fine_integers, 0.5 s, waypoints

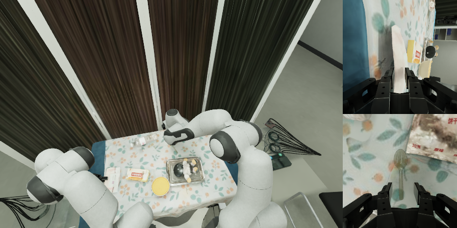R 555 12 75, 0 0 -100, 45 -89 0, 38. L 340 493 43, 10 -89 -44, 6 -44 90, 20. Camera -82 52 1092, 67 -4 -74, -9 -100 -3
55514,1227,7484,-30543,-7225,47,3833,33960,49260,4317,20284,1176,634,2009

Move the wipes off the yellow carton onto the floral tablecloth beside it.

55478,1470,5259,-30546,-7238,47,3845,33967,51777,4231,20387,841,723,4020
